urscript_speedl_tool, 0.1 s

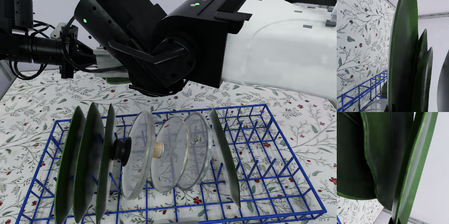R -14 219 360, 3 44 90, -2 -90 44, 2. L -178 280 454, 85 39 35, 40 -92 4, 2. Camera 486, -3 73 69, 100 3 0

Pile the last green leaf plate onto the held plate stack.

speedl(in_tool([0.000, 0.010, -0.004, -0.02, -0.02, -0.01]), a=5) # right
rq_move(142) # right
speedl(in_tool([-0.006, -0.002, 0.006, 0.00, 0.00, 0.00]), a=5) # left
rq_move(255) # left
